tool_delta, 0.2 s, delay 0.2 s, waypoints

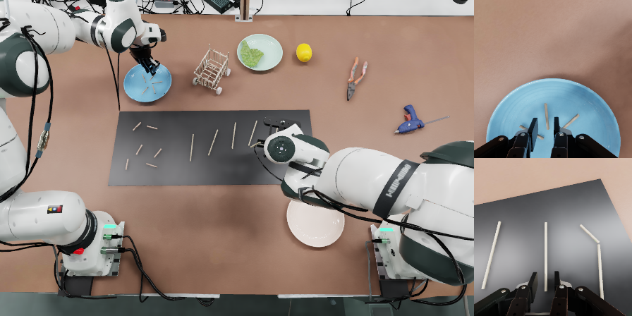R 144 988 428, 9 90 42, 98 0 -21, 27. L -361 972 760, 0 100 0, 84 0 -54, 25. Camera 1017, 0 93 36, 100 0 0

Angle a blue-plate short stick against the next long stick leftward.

R500500501500500500499 L503498502500500502501
